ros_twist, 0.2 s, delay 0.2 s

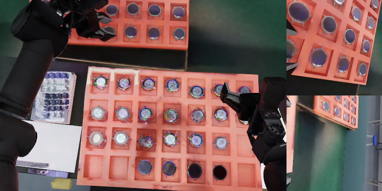R 463 -232 193, 82 10 -56, 12 -99 0, 107. L 631 179 102, 23 -58 -78, -93 -36 -1, 49. Camera 212 23 948, 24 2 -97, 10 -99 0

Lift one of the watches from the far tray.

right_twist: {linear: {x: 0.000, y: 0.000, z: 0.000}, angular: {x: 0.00, y: 0.00, z: 0.00}}
right_gripper: {position: 0.107}
left_twist: {linear: {x: 0.002, y: 0.001, z: 0.003}, angular: {x: 0.00, y: 0.00, z: 0.00}}
left_gripper: {position: 0.028}
